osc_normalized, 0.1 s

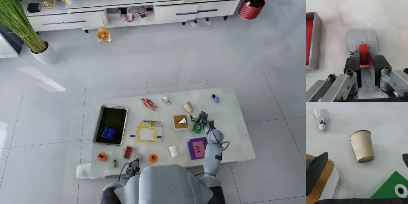R 548 -351 159, 80 18 -58, 24 -97 3, 100. L 219 155 29, 61 -22 -77, -33 -94 1, 12. Camera 69 29 1474, 42 -2 -91, -7 -100 -1

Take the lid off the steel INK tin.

[0.000, 0.000, 0.000, 0.000, 0.000, 0.000, -1.00, 0.001, 0.001, -0.017, 0.000, 0.000, 0.000, 1.00]
